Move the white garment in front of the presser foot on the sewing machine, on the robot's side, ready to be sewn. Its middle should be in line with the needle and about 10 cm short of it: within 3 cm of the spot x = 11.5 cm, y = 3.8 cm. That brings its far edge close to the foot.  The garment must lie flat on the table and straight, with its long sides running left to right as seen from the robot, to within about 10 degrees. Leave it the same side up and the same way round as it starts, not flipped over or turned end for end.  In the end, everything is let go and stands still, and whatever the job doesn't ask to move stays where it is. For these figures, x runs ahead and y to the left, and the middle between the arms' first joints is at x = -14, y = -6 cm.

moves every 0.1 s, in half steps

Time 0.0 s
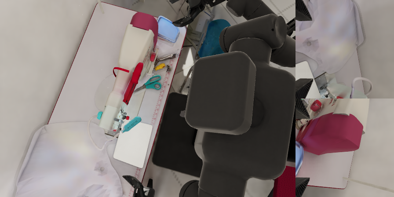C580 R522705383419558492492503600108e631671323 L465706203433559545556500583108e591667173

L510518516
L519536529
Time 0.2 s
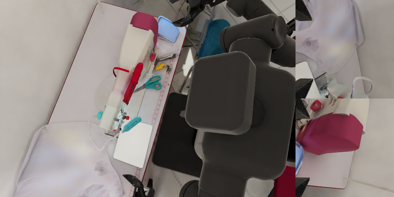C580 R522705383419558492492503600108e631671323 L466707205432558544556501583108e593666173

L532552542501500496500e519456483
L535556545500500494500e512452468
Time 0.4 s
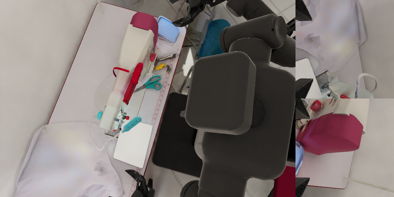C580 R522705383419558492492503600108e631671323 L467711207431558543554501584108e594663173

L537554546500504494500
L535554545
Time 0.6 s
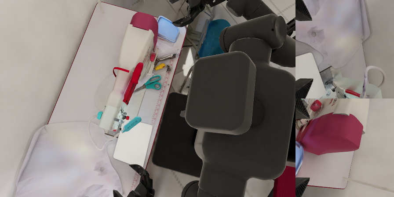C580 R522705383419558492492503600108e631671323 L470716212433560544555501583108e595659170

L533554546501502496500e491476469
L533552546e483478457
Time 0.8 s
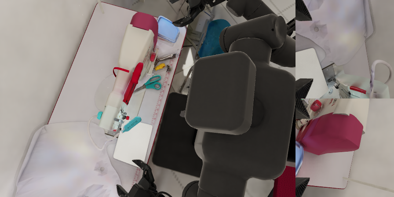C580 R522705383419558492492503600108e631671323 L473721215433560543555501584108e595658168

L536552547498504494500
L536556547
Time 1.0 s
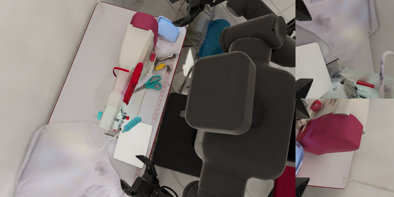C580 R522705383419558492492503600108e631671323 L476726219434562543555501583108e594656165

L529550547
L529548545501500497500e481508481
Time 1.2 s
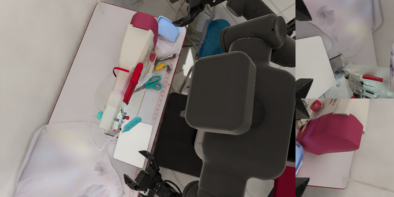C580 R522705383419558492492503600108e631671323 L479731224435562543556501583108e593657166

L525542540e477510478
L526538538501504496500
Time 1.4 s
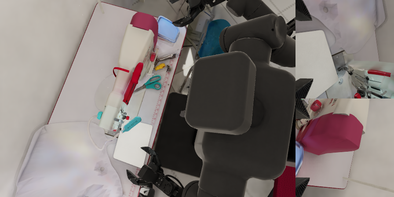C580 R522705383419558492492503600108e631671323 L481736227435563542555501584108e591658163

L519530529
L511520519
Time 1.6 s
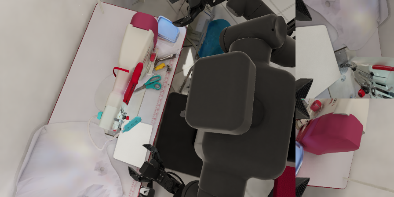C580 R522705383419558492492503600108e631671323 L483739231436564543556500583108e590660164

L510516516
L508514512
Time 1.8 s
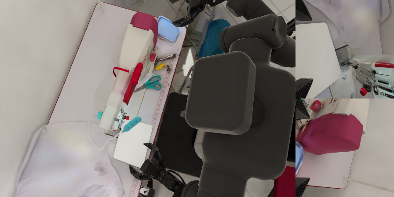C580 R522705383419558492492503600108e631671323 L484740231436564543556500583108e590660164

L508514512e488506491
L506512511e488506489
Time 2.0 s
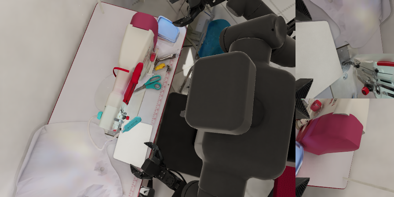C580 R522705383419558492492503600108e631671323 L485742233436564543555500583108e589661163

L506510511
L505508509
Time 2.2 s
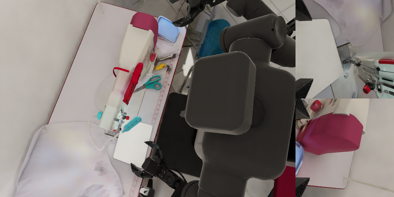C580 R522705383419558492492503600108e631671323 L485743233436564543556500583108e589661163

L505508509
L505508509499500498500
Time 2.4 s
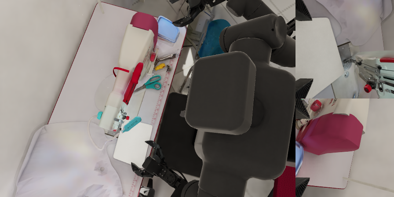C580 R522705383419558492492503600108e631671323 L486743234436564543556500583108e589661163

L505506507
L501502504
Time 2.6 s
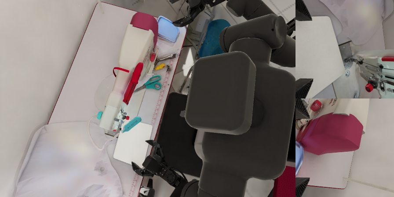C580 R522705383419558492492503600108e631671323 L486744235437564543556500583108e588662163

hold
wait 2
L484522516
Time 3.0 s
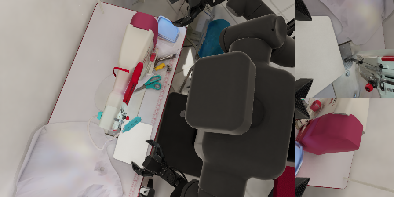C580 R522705383419558492492503600108e631671323 L486744235437564543556500583108e588662163

L468542530
L474532522
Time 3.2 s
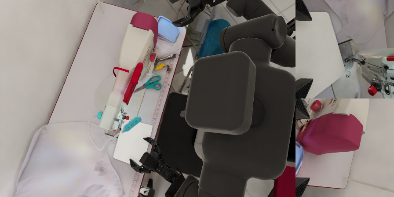C580 R522705383419558492492503600108e631671323 L483749238437564543556500583108e585668166

L474534522501502502500
L471550527
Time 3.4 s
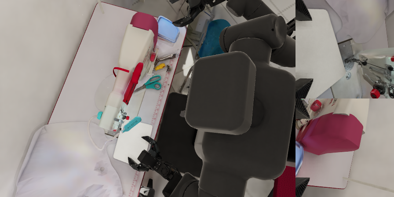C580 R522705383419558492492503600108e631671323 L482751239437564543556500583108e584671167

L478536523
L492522513e480518498
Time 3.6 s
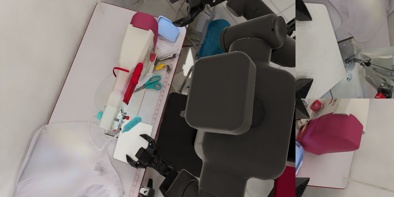C580 R522705383419558492492503600108e631671323 L479756242436564543556500583108e580675169

L501520508e485508495
L508516512499504498500
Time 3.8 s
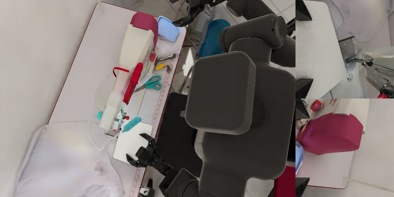C580 R522705383419558492492503600108e631671323 L479757242436564543556500583108e579676168

L512508517499506498500
L525506534499510498500
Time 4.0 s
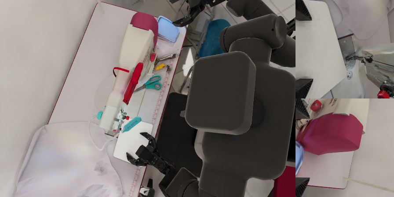C580 R522705383419558492492503600108e631671323 L480758245437564545558500582109e579677168

L532506550499512498500
L530506555499510498500
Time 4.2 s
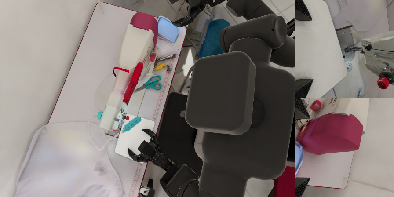C580 R522705383419558492492503600108e631671323 L482758250439564547561501579109e578678169

L526506550499506498500
L521506541
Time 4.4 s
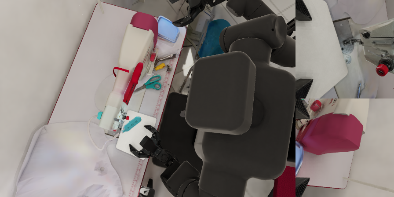C580 R522705383419558492492503600108e631671323 L484758254439564547562501578109e578679170

L518506532
L515506524e491508503
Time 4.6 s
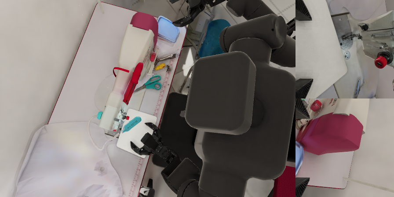C580 R522705383419558492492503600108e631671323 L485758257439564547562501579109e578680171

L512506515e488506496
L509488507
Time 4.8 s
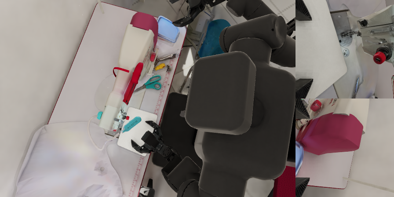C580 R522705383419558492492503600108e631671323 L486757259440564547562500579109e577680171

L506470500
L502472499
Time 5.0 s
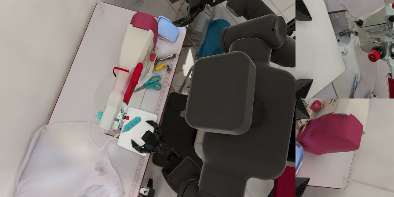C580 R522705383419558492492503600108e631671323 L486754259440564548562500578109e577680171

L501490497
L501502496
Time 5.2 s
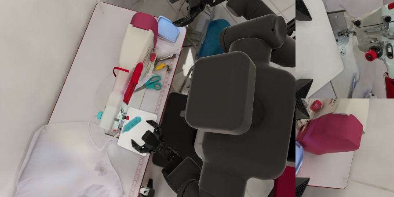C580 R522705383419558492492503600108e631671323 L486754259440564548562500578109e577679170

hold
hold
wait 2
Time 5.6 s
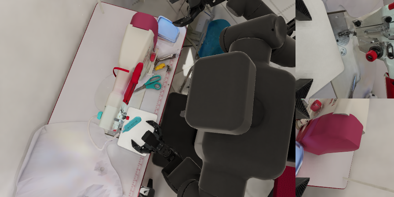C580 R522705383419558492492503600108e631671323 L486754259440564548562500578109e577679170

hold
L503470484
L506440468
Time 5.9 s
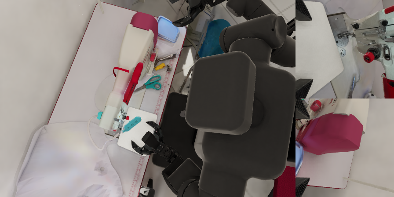C580 R522705383419558492492503600108e631671323 L486750257440564548562500578109e578677168

L507418453
L510410444
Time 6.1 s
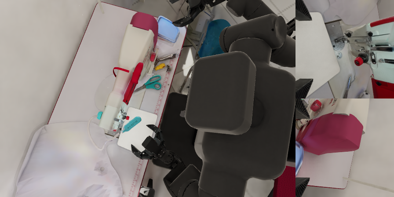C580 R522705383419558492492503600108e631671323 L487742252440564548562500578109e580672164

L506444464
L504482486
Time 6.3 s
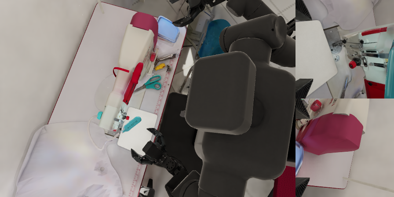C580 R522705383419558492492503600108e631671323 L487737249440564548562500578109e582668161

L504502499
hold
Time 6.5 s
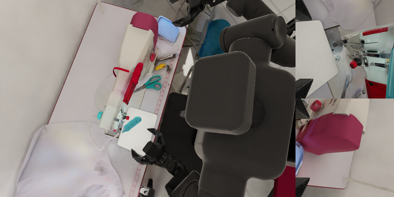C580 R522705383419558492492503600108e631671323 L488737249440564547562500578109e582667161

hold
hold
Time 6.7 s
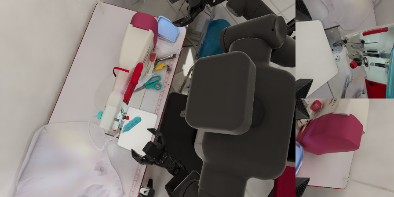C580 R522705383419558492492503600108e631671323 L488737249440564547562500578109e582667161

hold
hold
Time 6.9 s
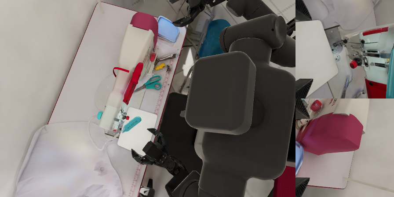C580 R522705383419558492492503600108e631671323 L488737249440564547562500578109e582667161

hold
hold
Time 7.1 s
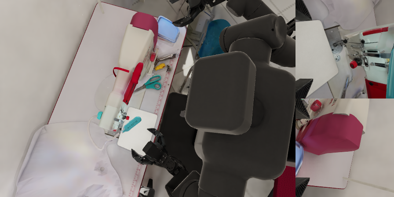C580 R522705383419558492492503600108e631671323 L488737249440564548562500578109e582667161

hold
hold
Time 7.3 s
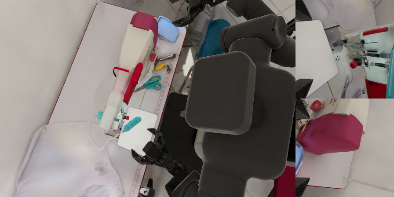C580 R522705383419558492492503600108e631671323 L488737249440564548562500578109e582667161

hold
hold
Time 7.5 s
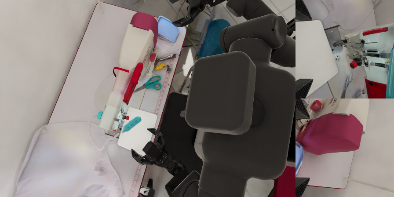C580 R522705383419558492492503600108e631671323 L488737249440564548562500578109e582667161

done
